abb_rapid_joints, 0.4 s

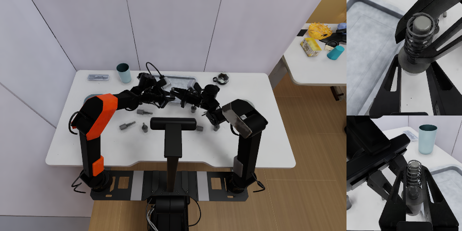R joints 29 111 -44 -68 35 -3, 363 -14 183, 43 90 -2, 90 -43 -1, 17. L joints -37 109 -72 -6 -23 18, 363 -13 133, 36 -76 -54, -91 -42 -1, 25. Camera -163 -8 873, 49 -1 -87, 1 -100 2
T_ROB_R: MoveAbsJ [29.5,110.6,-43.6,-68.2,35.0,-2.7], vmax, fine, tool0;
T_ROB_R: g_MoveTo 16.8;
T_ROB_L: MoveAbsJ [-37.3,109.0,-72.1,-6.4,-23.0,18.1], vmax, fine, tool0;
T_ROB_L: g_MoveTo 25.4;

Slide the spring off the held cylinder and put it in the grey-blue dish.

T_ROB_R: MoveAbsJ [28.8,103.8,-47.7,-58.7,35.8,-2.5], vmax, fine, tool0;
T_ROB_R: g_MoveTo 7.2;
T_ROB_L: MoveAbsJ [-34.9,111.0,-74.8,-4.9,-25.3,19.4], vmax, fine, tool0;
T_ROB_L: g_MoveTo 14.2;
